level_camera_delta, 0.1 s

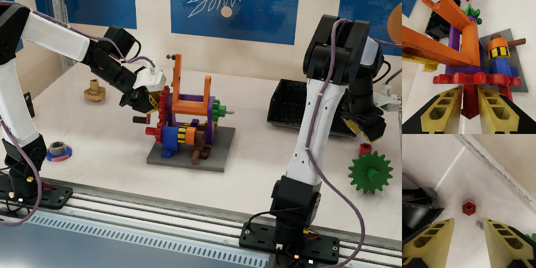R 417 696 1137, 24 97 10, 41 -1 -91, 47. L -112 635 1191, 72 68 15, -18 39 -90, 22. Camera 756, 0 52 85, 100 0 0

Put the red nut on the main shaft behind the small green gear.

R504517501500499501501 L500500500500500500478
